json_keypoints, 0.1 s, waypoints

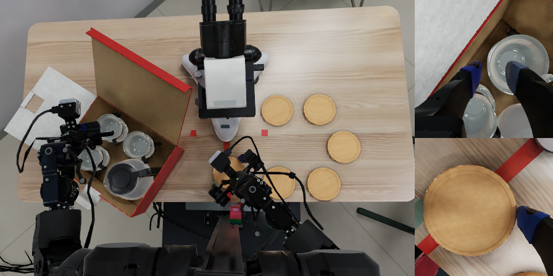R 171 1 23, 27 32 -91, 73 -68 -2, 94. L 289 372 129, 48 5 -87, 10 -99 0, 26. Camera 143 -4 926, 14 7 -99, 1 -100 -7
{"right": {"points": [138.4, -36.9, 132.5, 129.4, 39.8, 24.4, 212.3, -37.7, 22.2]}, "left": {"points": [230.8, 365.4, 233.9, 291.1, 348.8, 129.0, 286.4, 394.4, 129.1]}}

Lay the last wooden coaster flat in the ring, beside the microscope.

{"right": {"points": [170.5, -77.2, 137.7, 169.1, -4.4, 29.2, 243.0, -76.9, 28.9]}, "left": {"points": [232.0, 366.1, 235.4, 291.5, 349.0, 130.1, 287.3, 394.2, 130.2]}}
